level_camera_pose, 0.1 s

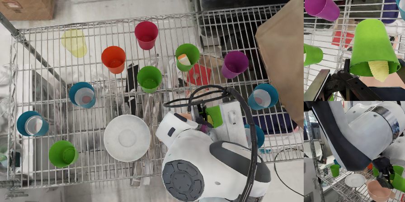R 149 740 139, 29 85 44, 25 38 -89, 74. Camera 855, 0 97 26, 100 0 0
R537685285529585544525538411074

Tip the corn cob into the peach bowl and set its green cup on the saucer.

R537685284546572551532541414034
